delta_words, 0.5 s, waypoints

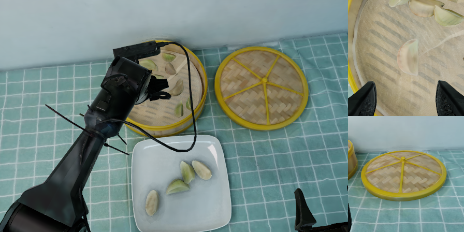R 295 604 76, -12 22 97, 99 1 12, 99. L -88 651 309, -7 95 31, 97 -1 24, 48. Camera 773, 0 93 36, 100 0 0

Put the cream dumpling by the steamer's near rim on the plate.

L left 2 down 78 away 26 tipaway 0 close 1
